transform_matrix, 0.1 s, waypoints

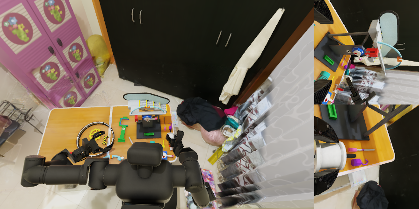R 411 -180 96, 71 17 -68, -3 -96 -26, 56. L 301 282 325, 63 -73 -28, -76 -65 0, 105. Camera -142 -42 1521, 52 -1 -85, 2 -100 2
right matrix: 0.702 -0.026 0.711 0.411 -0.203 -0.965 0.166 -0.180 0.682 -0.261 -0.683 0.096; gripper: 0.056
left matrix: 0.182 -0.758 0.626 0.301 -0.213 -0.652 -0.728 0.282 0.960 0.000 -0.280 0.325; gripper: 0.105

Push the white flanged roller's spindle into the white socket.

right matrix: 0.701 -0.026 0.713 0.412 -0.206 -0.964 0.166 -0.179 0.683 -0.263 -0.681 0.098; gripper: 0.015
left matrix: 0.181 -0.758 0.626 0.301 -0.213 -0.652 -0.728 0.282 0.960 -0.001 -0.280 0.325
